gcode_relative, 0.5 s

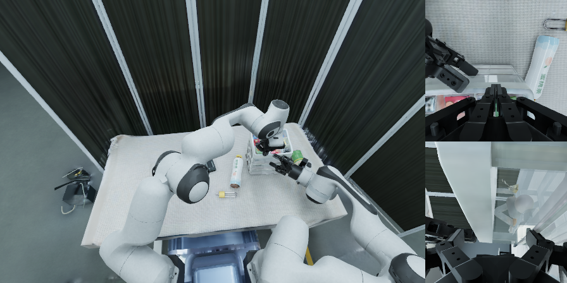R 475 -351 178, 63 78 4, 8 -2 -100, 85. L 485 -304 231, -1 1 -100, 1 100 1, 1. Camera -113 -27 1078, 63 0 -77, -4 -100 -3

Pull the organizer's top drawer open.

T1 G91 G1 X-17.3 Y4.1 Z11.3 A-6.7 B-8.0 C0.2 S84.9
T2 G91 G1 X-0.3 Y0.6 Z-3.1 A-0.1 B-0.2 C0.3 S0.1
